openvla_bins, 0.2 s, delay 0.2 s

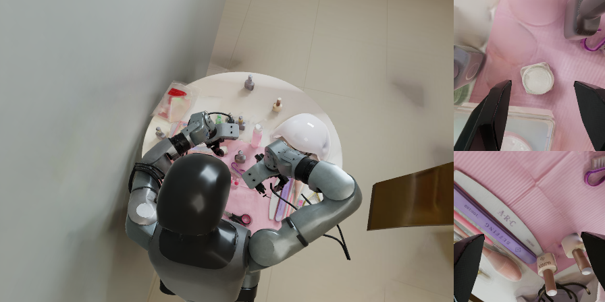R 127 82 850, -1 46 89, -50 -77 39, 80. L -17 -12 964, 36 44 82, -2 88 -47, 53. Camera 897, 0 -45 -90

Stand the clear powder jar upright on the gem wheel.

128 128 128 128 128 128 251 128 131 133 128 128 128 161
